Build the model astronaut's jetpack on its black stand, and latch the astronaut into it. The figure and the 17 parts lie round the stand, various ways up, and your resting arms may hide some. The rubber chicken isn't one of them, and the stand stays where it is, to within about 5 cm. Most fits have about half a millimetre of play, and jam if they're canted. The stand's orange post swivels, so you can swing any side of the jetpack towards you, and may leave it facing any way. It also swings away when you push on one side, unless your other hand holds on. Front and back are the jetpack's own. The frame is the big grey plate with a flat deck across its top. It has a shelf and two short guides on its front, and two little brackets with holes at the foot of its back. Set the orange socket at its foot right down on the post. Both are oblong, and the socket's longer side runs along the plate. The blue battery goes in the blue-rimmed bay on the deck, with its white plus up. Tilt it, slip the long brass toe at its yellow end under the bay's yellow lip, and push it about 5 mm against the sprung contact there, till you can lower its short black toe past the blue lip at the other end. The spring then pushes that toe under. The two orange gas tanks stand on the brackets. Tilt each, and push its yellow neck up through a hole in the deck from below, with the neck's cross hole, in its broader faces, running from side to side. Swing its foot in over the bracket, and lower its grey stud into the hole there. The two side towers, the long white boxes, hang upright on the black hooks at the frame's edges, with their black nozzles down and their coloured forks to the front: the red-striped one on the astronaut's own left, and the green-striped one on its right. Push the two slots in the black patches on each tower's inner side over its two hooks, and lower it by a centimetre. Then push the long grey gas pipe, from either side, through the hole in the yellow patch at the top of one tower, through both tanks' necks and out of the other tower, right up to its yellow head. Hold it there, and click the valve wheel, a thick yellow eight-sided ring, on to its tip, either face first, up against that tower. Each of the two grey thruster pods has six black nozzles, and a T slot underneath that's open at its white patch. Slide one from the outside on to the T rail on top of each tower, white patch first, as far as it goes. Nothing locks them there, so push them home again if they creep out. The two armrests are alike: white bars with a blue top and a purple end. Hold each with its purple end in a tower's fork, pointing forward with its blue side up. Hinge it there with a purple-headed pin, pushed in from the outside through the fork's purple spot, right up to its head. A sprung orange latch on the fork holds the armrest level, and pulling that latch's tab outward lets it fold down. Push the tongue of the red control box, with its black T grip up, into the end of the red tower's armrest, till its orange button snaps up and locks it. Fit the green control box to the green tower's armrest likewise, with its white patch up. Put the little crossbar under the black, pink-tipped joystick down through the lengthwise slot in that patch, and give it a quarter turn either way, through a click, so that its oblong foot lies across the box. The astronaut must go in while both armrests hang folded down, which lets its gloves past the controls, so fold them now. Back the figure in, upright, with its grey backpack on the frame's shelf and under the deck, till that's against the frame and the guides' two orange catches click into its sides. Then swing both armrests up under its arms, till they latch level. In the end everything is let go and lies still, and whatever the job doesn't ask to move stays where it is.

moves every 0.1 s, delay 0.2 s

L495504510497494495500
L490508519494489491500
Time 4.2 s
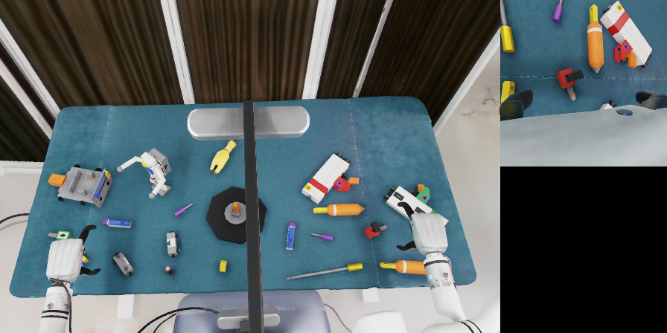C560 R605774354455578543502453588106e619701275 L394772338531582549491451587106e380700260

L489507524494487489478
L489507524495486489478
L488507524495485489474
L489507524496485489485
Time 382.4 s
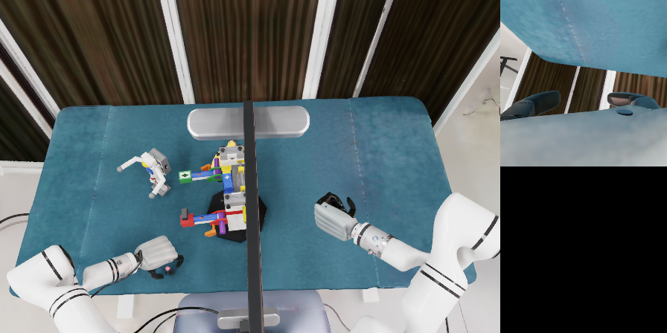C560 R557750364530560574405524519051e593663310 L439806333516596479581499558030e401701305

L499500501500500500491
L499500501500500501491
L500500500500500501491
hold
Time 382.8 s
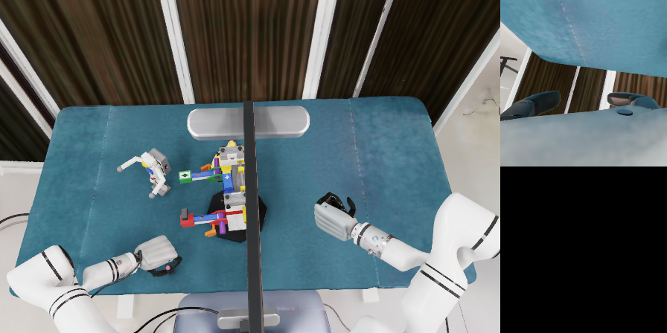C560 R557750364530560574405524519051e593663310 L439806333516596479581499559015e401701305

hold
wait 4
L499489500
L500478500
L496464506504499502491
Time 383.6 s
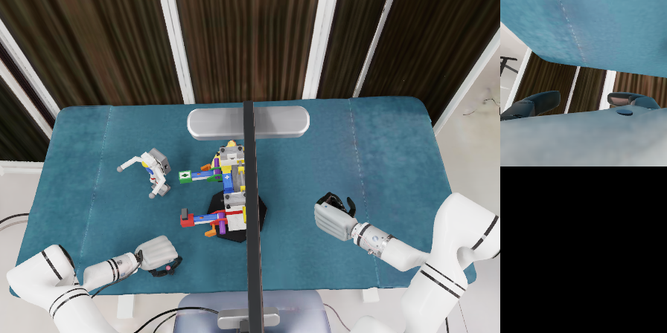C560 R557750364530560574405524519051e593663310 L439806333515597479581500559015e401699305

L492457510508497504491
L491465512510491506491
L494477510510487508491
L497483506508486508491
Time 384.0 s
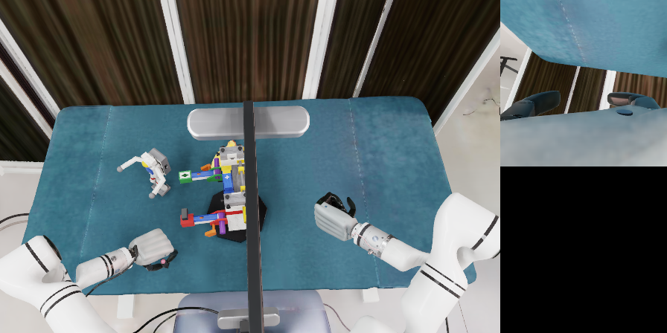C560 R557750364530560574405524519051e593663310 L436793335510599487579500561015e399687305

L496484506508485508491
L496484508508485508491
L497483509507485508491
L496477518504486505491
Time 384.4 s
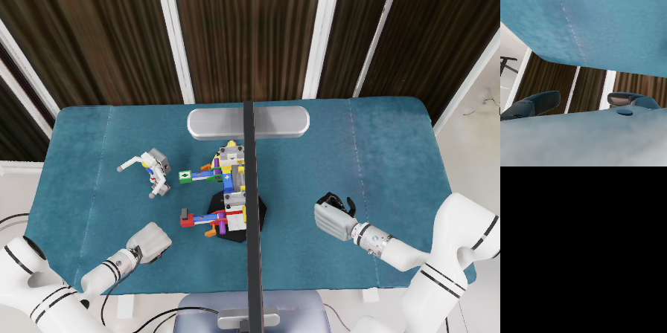C560 R557750364530560574405524519051e593663310 L433786339496600502567501574015e397678302

L496472526501488501491
L496475529495490504491
L499481524489490506491
L505482524490489507491
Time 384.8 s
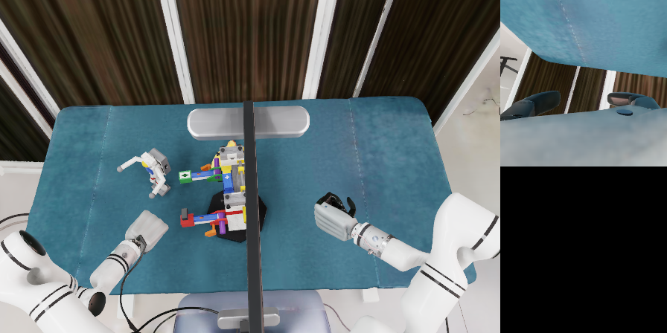C560 R557750364530560574405524519051e593663310 L430778346487599503552504586015e401671302

L507483525494488508491
L510485526490493503491
L511488525484497498491
L509487528483500495491
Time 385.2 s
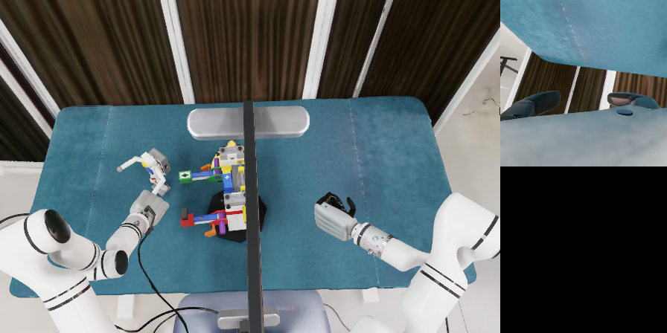C560 R557750364530560574405524519051e593663310 L431772355480597485536522591015e415657306

L512487528484501493491
L513489528485503491491
L516490529487505488491
L510495518492502492491
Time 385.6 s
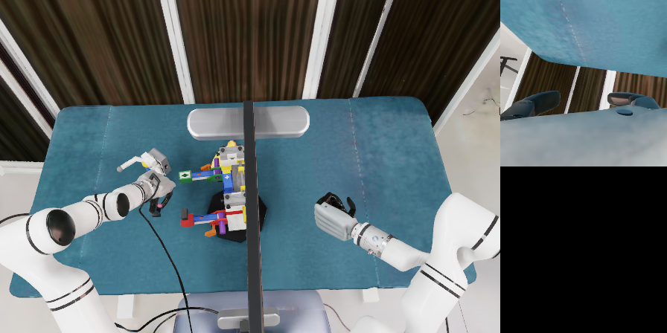C560 R557750364530560574405524519051e593663310 L436767366488592463539539583015e418655306

L511496517499501490491
L517494522504505487491
L512494519503502489491
L509496514506500490491
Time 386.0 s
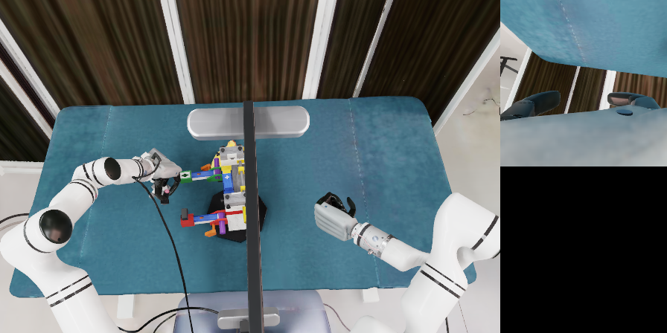C560 R557750364530560574405524519051e593663310 L441763375497591458551538577015e412665309

L512495516511502488491
L511494518513501486491
L510495517514500486491
L510497517511500488491
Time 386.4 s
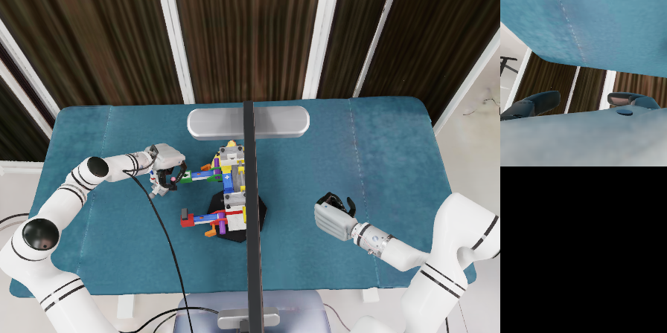C560 R557750364530560574405524519051e593663310 L446760383510595470559519579015e405673307

L509498516508500491491
L508498515506500493491
L505500510504499495491
L502504506501499497491
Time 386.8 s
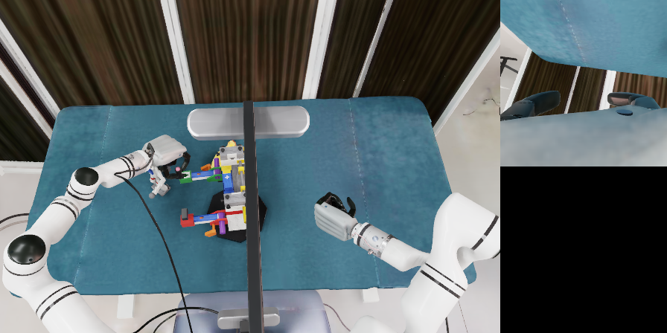C560 R557750364530560574405524519051e593663310 L449758390521597485562498579015e398684304

L501507505
L501508505
L503507505
L503507505499500500491
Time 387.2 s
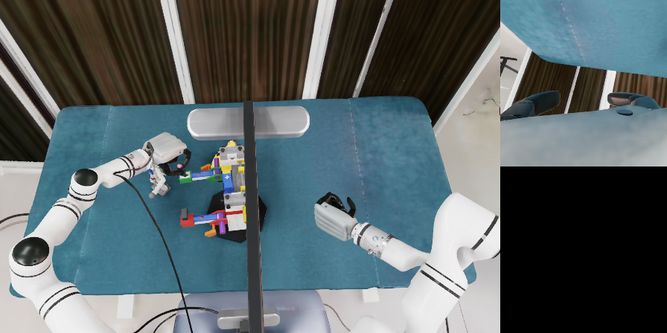C560 R557750364530560574405524519051e593663310 L450759393525596488561494579015e399689305

L503507504
L502507503
L500505501
L500502501
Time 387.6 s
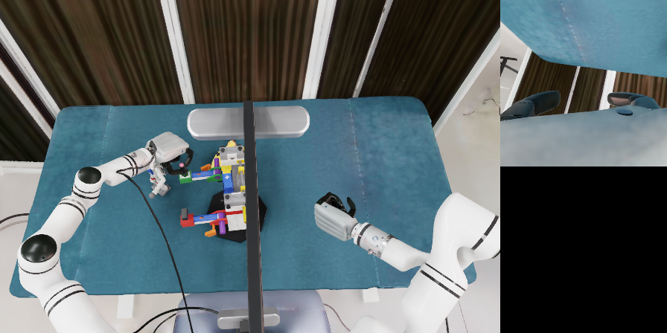C560 R557750364530560574405524519051e593663310 L451761394525596487561495579015e401691307

L500502500
hold
L499502500
L499502500
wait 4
L498500500501496499491
L497500499503491498491
L498498499502493498491
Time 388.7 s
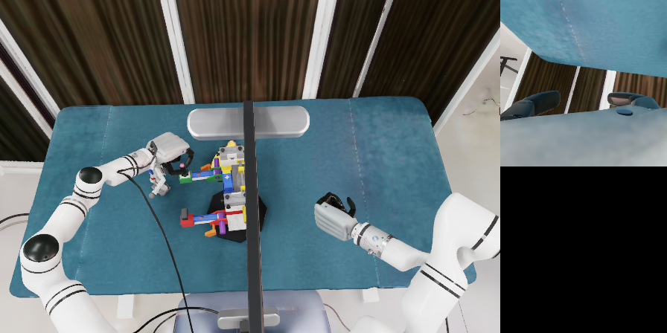C560 R557750364530560574405524519051e593663310 L451762395525596487561495579015e401692307

L499497499
L500497501
hold
hold
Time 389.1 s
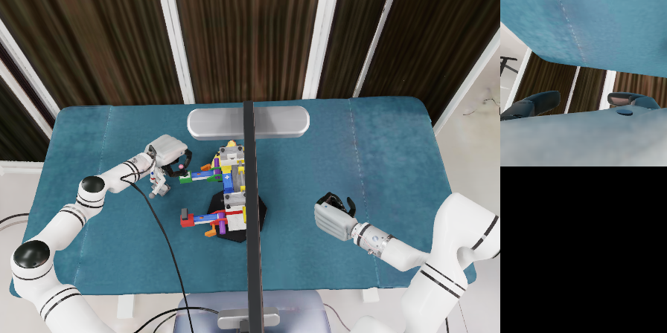C560 R557750364530560574405524519051e593663310 L450762394527596491555492583015e398692304

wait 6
L500501500
L500502501501500499491
L500504500
L501507498
L501506499
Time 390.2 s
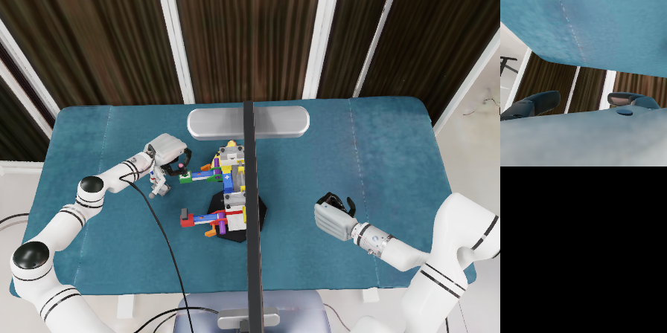C560 R557750364530560574405524519051e593663310 L450762395528596492555491583015e398693304

L500504500
L500502501
L502502501
L503503500
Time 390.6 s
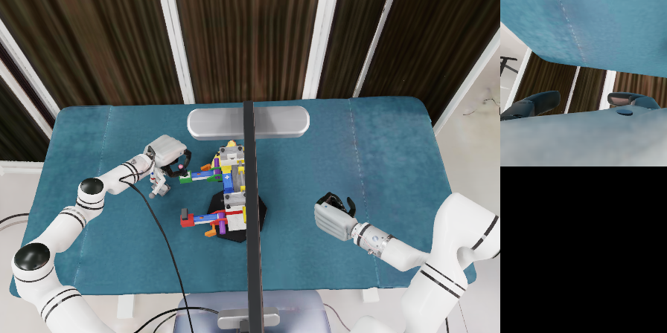C560 R557750364530560574405524519051e593663310 L450763395529595492554491583015e398694303

L505503499
L503503498
L502504497
L502505497
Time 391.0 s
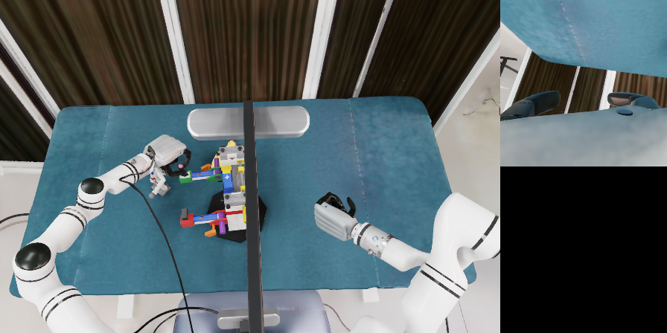C560 R557750364530560574405524519051e593663310 L450764395529595492554491584015e398695304

L502507498
L502507498
L502507497
L502506497
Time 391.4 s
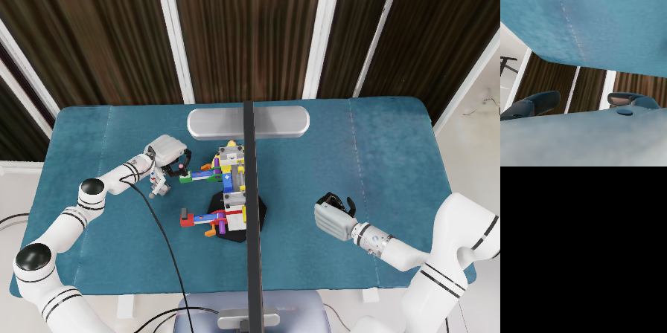C560 R557750364530560574405524519051e593663310 L450764395529595493554490584015e398695304

L502505497
L502505496
L502505496
L502504497
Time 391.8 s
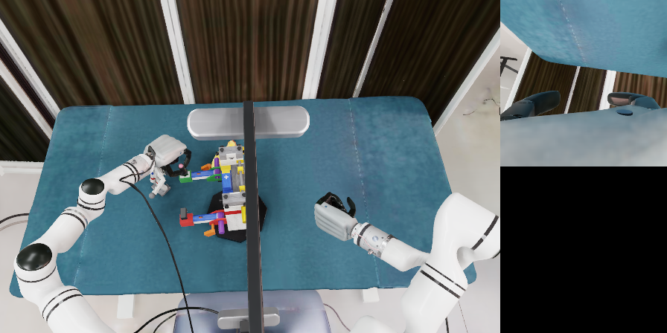C560 R557750364530560574405524519051e593663310 L450764396529595493554490584015e398695304

L502504497
L502504497
L502504497
L502504497
L502504497
L502504497
L502504497
L502504497
L502504497
L502504497
L501499498
L500493499
L500494500
L499496503501500500491
L499498502
hold
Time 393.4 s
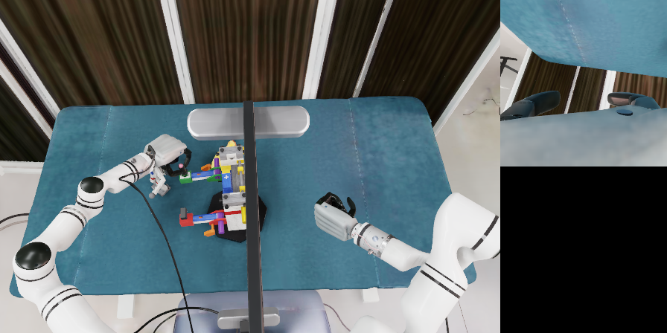C560 R557750364530560574405524519051e593663310 L450763395529595492554491583015e398694304

hold
hold
L502500499
L503501496500500498491
L502502497
